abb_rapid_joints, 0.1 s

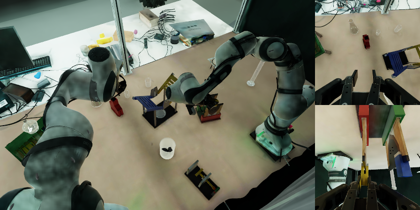R joints 5 39 55 -107 -34 64 5, 285 -293 196, -24 -83 -50, 96 -28 0, 18. L joints -34 -20 1 -127 7 125 -30, 457 264 410, 28 -9 -96, -9 -99 7, 40. Camera -189 381 1154, 52 -29 -80, -49 -87 0
T_ROB_R: MoveAbsJ [5.4,39.3,55.1,-107.1,-34.4,63.6,4.7], vmax, fine, tool0;
T_ROB_R: g_MoveTo 18.1;
T_ROB_L: MoveAbsJ [-33.9,-20.2,0.7,-127.3,6.7,124.5,-30.2], vmax, fine, tool0;
T_ROB_L: g_MoveTo 40.3;

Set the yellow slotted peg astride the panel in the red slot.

T_ROB_R: MoveAbsJ [5.7,40.1,54.7,-107.0,-34.6,64.2,4.8], vmax, fine, tool0;
T_ROB_R: g_MoveTo 0.0;
T_ROB_L: g_MoveTo 40.0;
